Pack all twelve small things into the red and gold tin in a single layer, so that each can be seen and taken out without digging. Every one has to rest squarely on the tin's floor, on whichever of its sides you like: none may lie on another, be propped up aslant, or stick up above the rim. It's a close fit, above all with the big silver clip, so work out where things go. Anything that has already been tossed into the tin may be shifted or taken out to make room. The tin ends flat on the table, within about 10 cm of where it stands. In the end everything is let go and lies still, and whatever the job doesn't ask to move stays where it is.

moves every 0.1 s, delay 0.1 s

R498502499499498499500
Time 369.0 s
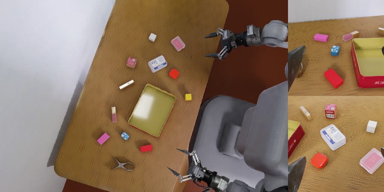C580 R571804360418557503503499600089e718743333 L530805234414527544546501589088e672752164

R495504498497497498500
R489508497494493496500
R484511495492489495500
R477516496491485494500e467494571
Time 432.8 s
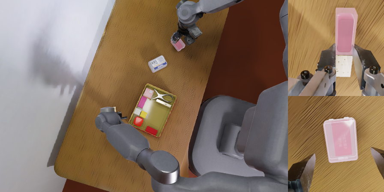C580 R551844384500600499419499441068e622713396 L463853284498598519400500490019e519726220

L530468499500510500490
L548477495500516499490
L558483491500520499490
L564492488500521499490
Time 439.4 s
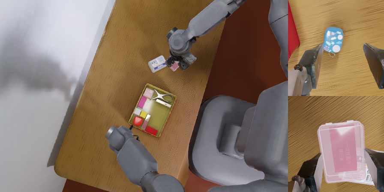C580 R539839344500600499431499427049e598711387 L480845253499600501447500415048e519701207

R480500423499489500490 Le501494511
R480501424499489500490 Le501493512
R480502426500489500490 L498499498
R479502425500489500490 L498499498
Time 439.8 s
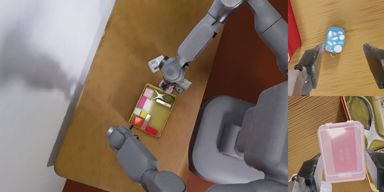C580 R531839314500600499443499418049e578713372 L480845253499600501447500415048e519700209

R479503425500490500490
R479503425500490500490
R482504434499491500490 Le501496508
R484504443499493500490 Le501496509
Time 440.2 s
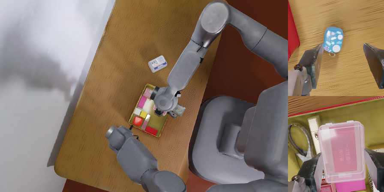C580 R523840286500600499455499411049e563717355 L480845253500600501447501415048e519700209

R489504462500496500490
R493503474500497500490
R498502489
R500501495e500507499
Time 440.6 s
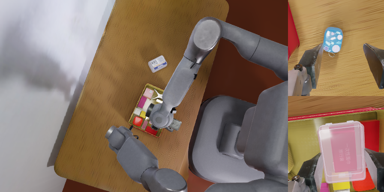C580 R520841276500600499459499409049e558720345 L480844253499600501447500415048e520699211

Re501507502
hold
hold
hold
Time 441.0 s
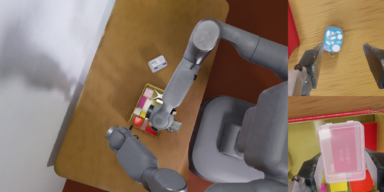C580 R520841275500600499459499409049e558722345 L480844253499600501447500415048e520699211

hold
R499504501
R499508501
R500511500
R501512500
R502512499
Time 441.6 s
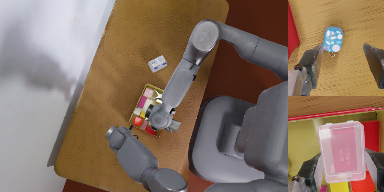C580 R519845276500600499458499409049e558724344 L480844253499600501447500415048e520699211

R501512499
R501512499e500512498
R501512499e501512498
R502510498
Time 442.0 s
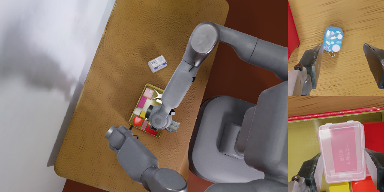C580 R519849276500600499459499409049e558727344 L480844253499600501447500415048e520699211

R501509498
R501509498
R501510498
R501510499
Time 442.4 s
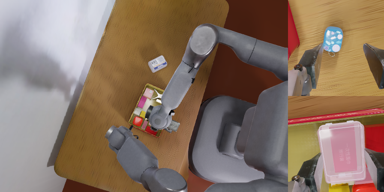C580 R519852276500600499458499409049e558730343 L480844253499600501447500415048e520699211

R501510499
R501509499
R501508499
R501506498
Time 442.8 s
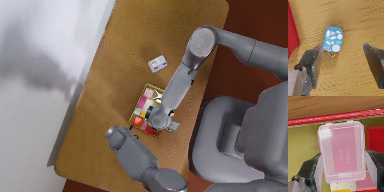C580 R519856276500600499458499409049e558732342 L480844253499600501447500415048e520699211

R501504497
R500502497
hold
hold
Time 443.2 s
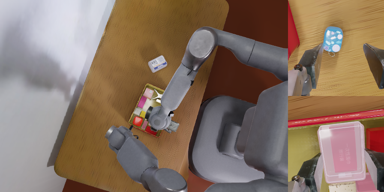C580 R519857276500600499458499409049e558732342 L480844253499600501447500415048e520699211

hold
hold
hold
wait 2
R500500500500500500514 L500500503
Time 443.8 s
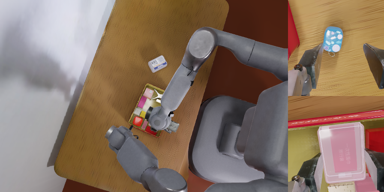C580 R519857275500600499458499409049e557732341 L480844253499600501447500415048e520699211

R500500500500500500509 L500499505
R500500500500500500506 L500500509
L500500513
R500495500 L500501513
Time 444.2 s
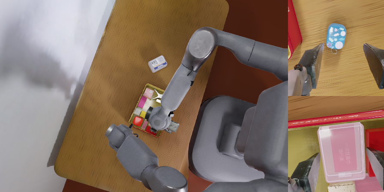C580 R519857275500600499458499409058e558732342 L479844256499600501447500415048e520699213

R500491500 L500501508
R500482505500499500500 L500501503
R499475510500497500500
R499472526500492500500
